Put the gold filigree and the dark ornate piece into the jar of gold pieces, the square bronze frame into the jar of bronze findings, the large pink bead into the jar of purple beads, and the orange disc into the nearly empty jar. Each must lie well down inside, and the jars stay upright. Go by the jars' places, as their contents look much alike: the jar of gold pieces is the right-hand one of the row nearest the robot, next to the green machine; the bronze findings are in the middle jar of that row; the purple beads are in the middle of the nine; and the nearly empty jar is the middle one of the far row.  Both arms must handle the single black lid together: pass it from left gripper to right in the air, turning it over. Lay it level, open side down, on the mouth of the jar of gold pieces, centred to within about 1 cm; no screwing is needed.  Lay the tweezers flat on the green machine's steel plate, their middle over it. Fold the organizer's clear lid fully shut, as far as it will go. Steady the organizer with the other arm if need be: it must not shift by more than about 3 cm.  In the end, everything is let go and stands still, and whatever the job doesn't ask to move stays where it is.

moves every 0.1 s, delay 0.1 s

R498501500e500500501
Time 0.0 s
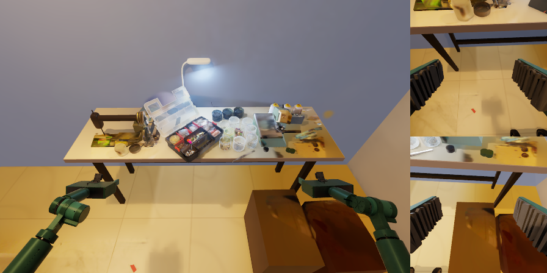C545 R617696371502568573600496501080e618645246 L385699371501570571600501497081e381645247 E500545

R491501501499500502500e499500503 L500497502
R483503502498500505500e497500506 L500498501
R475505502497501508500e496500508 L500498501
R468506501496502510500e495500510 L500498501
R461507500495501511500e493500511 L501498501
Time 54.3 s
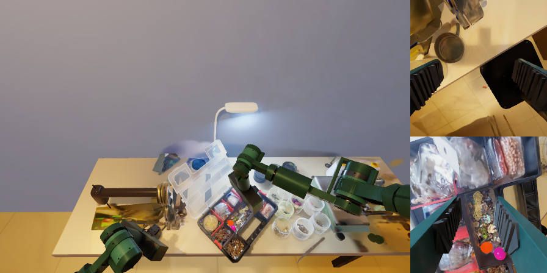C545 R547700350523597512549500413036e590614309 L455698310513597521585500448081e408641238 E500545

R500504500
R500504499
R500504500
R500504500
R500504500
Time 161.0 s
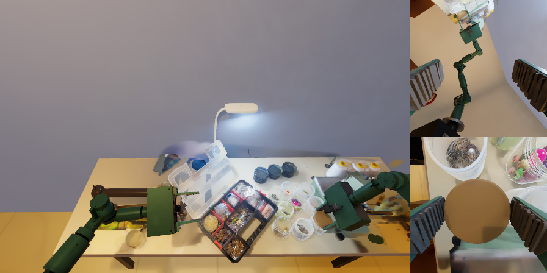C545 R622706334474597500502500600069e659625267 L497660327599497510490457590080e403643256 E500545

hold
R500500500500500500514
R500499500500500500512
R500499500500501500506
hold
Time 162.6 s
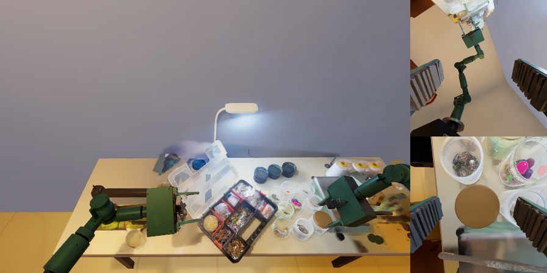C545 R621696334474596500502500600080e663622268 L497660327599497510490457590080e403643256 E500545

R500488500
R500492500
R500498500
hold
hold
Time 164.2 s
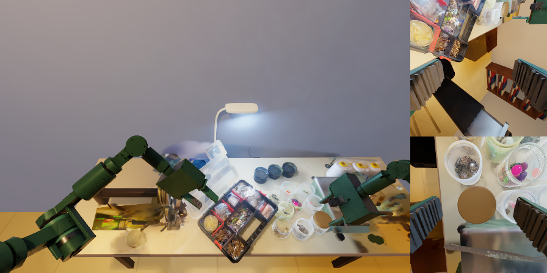C545 R621692334474596501502500600080e664621268 L502659332566570472567429479080e406623304 E500545

L457486566537518527500e502452543
L458478564532514525500e501455535
L462473556526511522500e501461527
L470475543519507516500e500470518
L483484525511503509500e500482510
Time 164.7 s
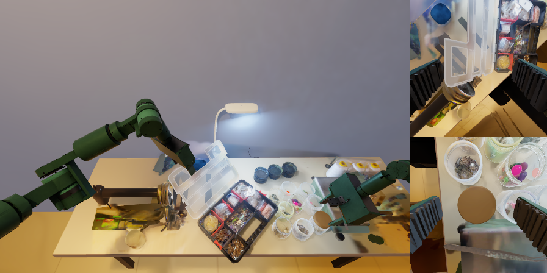C545 R621692334474596501502500600080e664621268 L481650364523597511572491431080e407602323 E500545

L494493510504501504500e501493504
L499498502
hold
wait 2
L500505501
L501511501
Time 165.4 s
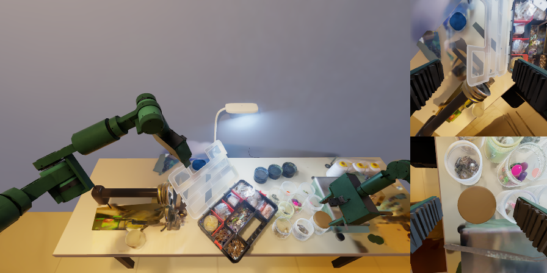C545 R621692334474596501502500600080e664621268 L478648369518597517571500429080e407598325 E500545

L501511501
L501512501
L501513501
L501511501
L501511502
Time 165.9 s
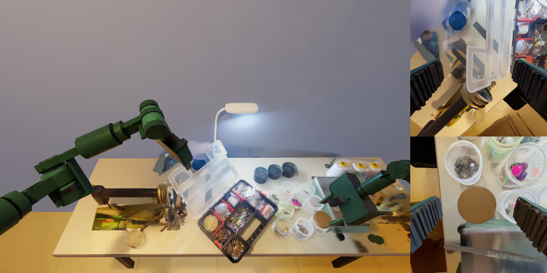C545 R621692334474596501502500600080e664621268 L478653370518597518571500429080e407600324 E500545

L501513502
L500511501
L500511501
L501512501
L501511501
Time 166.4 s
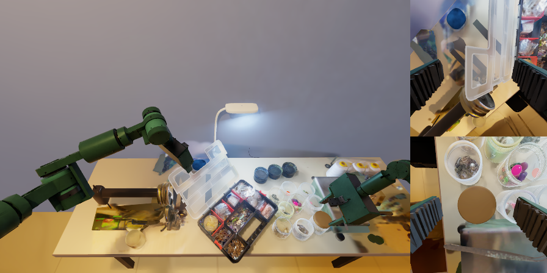C545 R621692334474596501502500600080e664621268 L478660371518597518571500429080e407602323 E500545

L501512500
L500513500
L500511500
L500511500
L500513500
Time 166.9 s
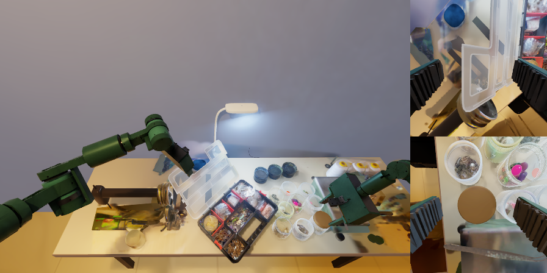C545 R621692334474596501502500600080e664621268 L479666371518597518571500429080e407605321 E500545

L500511500
L502510497500501499495
L503510495501501498495
L504502493502500498492
L505494491502500498493
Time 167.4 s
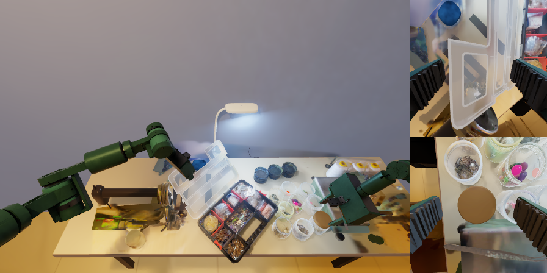C545 R621692334474596501502500600080e664621268 L480672370520596519570500428075e407608319 E500545

L504494492502500498500
L504494492502500498493
L506493490502500498494
L505494491
L505494492502500498493
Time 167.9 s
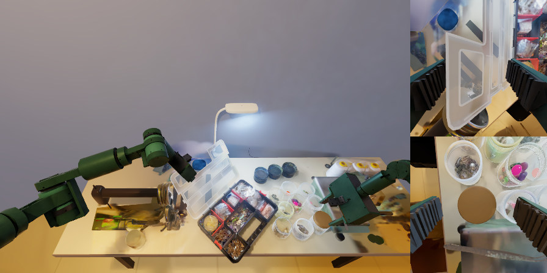C545 R621692334474596501502500600080e664621268 L482668366523595523570500428066e404610317 E500545

L506493490503500497493
L505495491
L505496491502500498494
L507495490502500497495
L505496491502500498500
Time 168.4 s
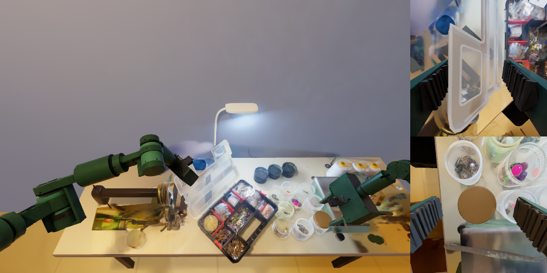C545 R621692334474596501502500600080e664621268 L486665361527592527570500428056e403613315 E500545

L505496491502500498495
L507495489502500498495
L506496491502500498500
L505497491502500498500
L507497489502500498500
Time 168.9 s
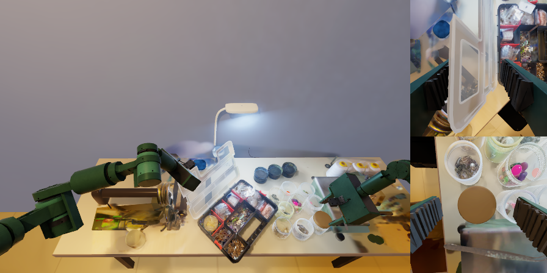C545 R621692334474596501502500600080e664621268 L489663356531590530570500429052e402616313 E500545

L506497490502500498500
L506498490502500498495
L507498489502500498500
L506498491502500498500
L507498491502500498500
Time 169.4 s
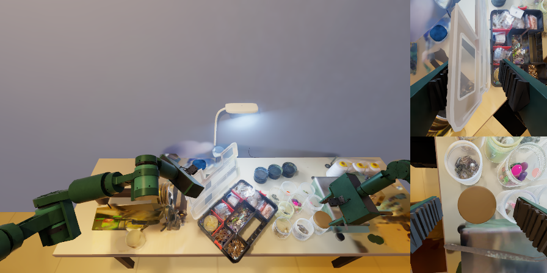C545 R621692334474596501502500600080e664621268 L492662350534588534570500428048e402619310 E500545

L508499490502500497500
L507499491502500498500
L507499491502500498493
L509499489502500497493
L508500491502500498500
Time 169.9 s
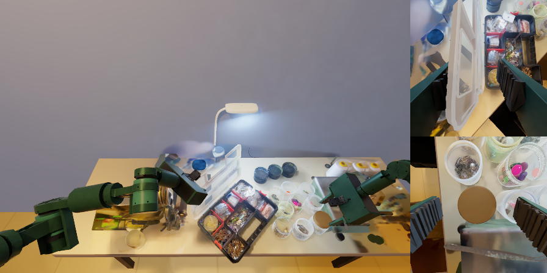C545 R621692334474596501502500600080e664621268 L496661345538585537570500429043e403622306 E500545

L508501491503500498500
L508501490503500498500
L507501491
L508502491503503500500
L509503490505505501500
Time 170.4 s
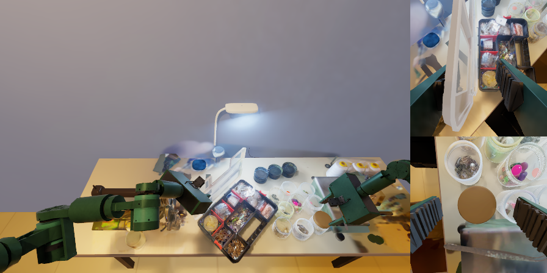C545 R621692334474596501502500600080e664621268 L500662341541582541569502428041e405624303 E500545

L507502491504504501500
L507502491505505502504
L508504491506507503500
L507503492505506503500
L507503492505505503500
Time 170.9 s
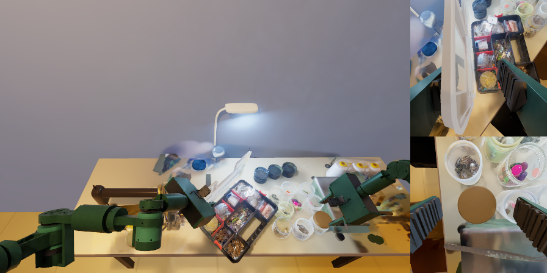C545 R621692334474596501502500600080e664621268 L504664335542579544561511422045e406625301 E500545

L508504490506506503500
L507504492505506502500
L507505492504506502500
L507505491505506503500
L506505492505505503500
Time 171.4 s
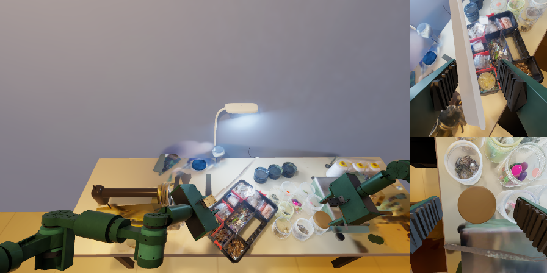C545 R621692334474596501502500600080e664621268 L508666331543577547551522417045e408626300 E500545

L506505493505506502506
L507506492506507503506
L506506493505506503500
L506506493505506502500
L508507492506506503500
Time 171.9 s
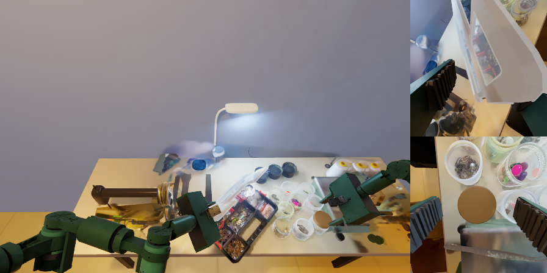C545 R621692334474596501502500600080e664621268 L511669327545574550540533414050e409626299 E500545

L506506493505505503500
L506506493505506502500
L507507493506507503500
L507507494505506503500
L506507494506506503500
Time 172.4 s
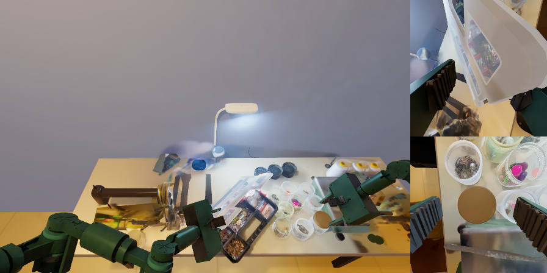C545 R621692334474596501502500600080e664621268 L515673323547571552528544414050e411626298 E500545

L506508493506507503500
L506508494505506502500
L506508495505506502500
L506509494506507503500
L505508495506506503500
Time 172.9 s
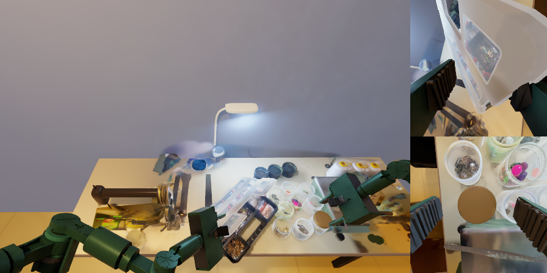C545 R621692334474596501502500600080e664621268 L518678320550568553515554417050e413626297 E500545

L505508495505506503500
L506510494506506503500
L505508495505505502500
L504509495505506503500
L505511495506507504500
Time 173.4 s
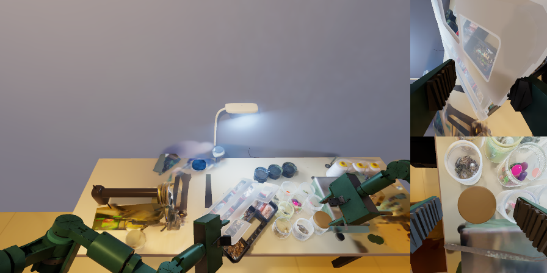C545 R621692334474596501502500600080e664621268 L521683317553565554503563422050e415626296 E500545

L505509496506506503500
L504509496506507503500
L504510495507509503500
L504509496506507503500
L504509497507507503500
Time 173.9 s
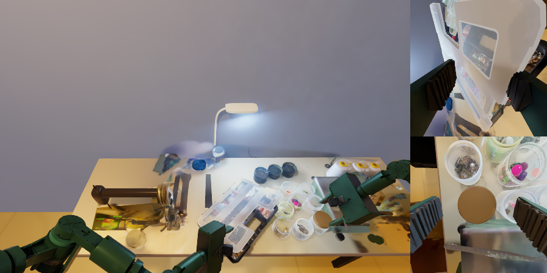C545 R621692334474596501502500600080e664621268 L523689313557562554488571431050e416627296 E500545

L504511496508509504500
L503510496507508504500
L503510498507508504500
L503511498509510504500
L502510498508508503500
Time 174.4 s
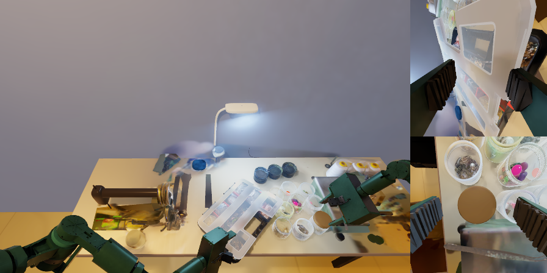C545 R621692334474596501502500600080e664621268 L525695311561559553473578444050e418626295 E500545

L501510499507508504500
L501512498508510505500
L500509499507508504500
L496504496503504501500
L492501492
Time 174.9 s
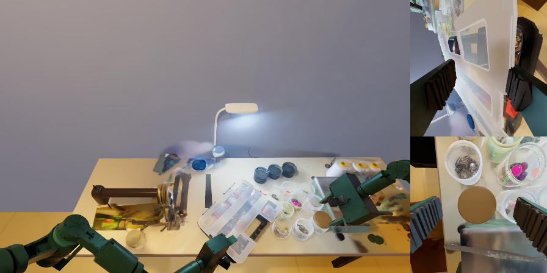C545 R621692334474596501502500600080e664621268 L525701310565556551460583460050e418626296 E500545

L492500492
L493499493
L493498493
L493498494
L494499495
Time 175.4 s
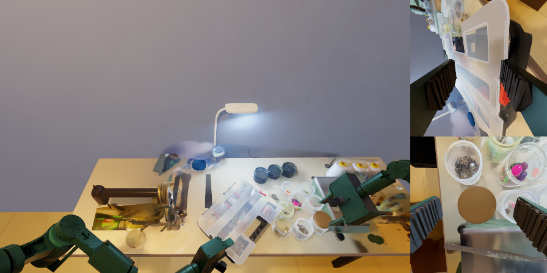C545 R621692334474596501502500600080e664621268 L522699307566555551460583461050e415627296 E500545

L495494495
L495490495
L496491496
L496490497
L496487497
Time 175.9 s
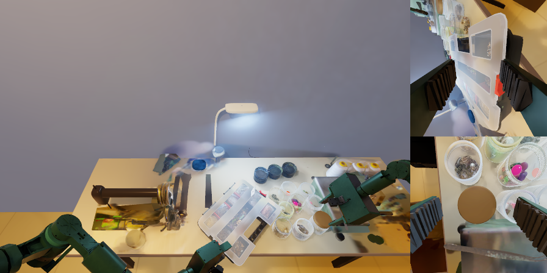C545 R621692334474596501502500600080e664621268 L519696304566556550460583461050e412627296 E500545

L497489497
L499495499
hold
hold
hold
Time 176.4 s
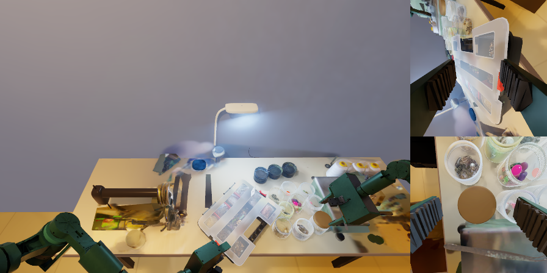C545 R621692334474596501502500600080e664621268 L518693302566556550460583461050e411627297 E500545

hold
hold
hold
hold
hold
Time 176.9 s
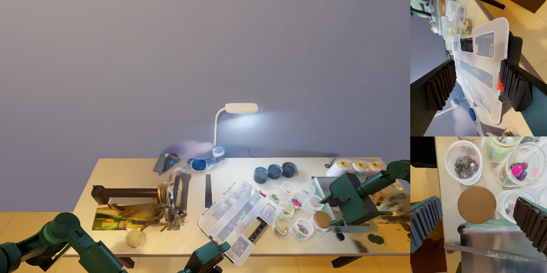C545 R621692334474596501502500600080e664621268 L518693302566556550460583461050e411627297 E500545

hold
hold
hold
hold
hold
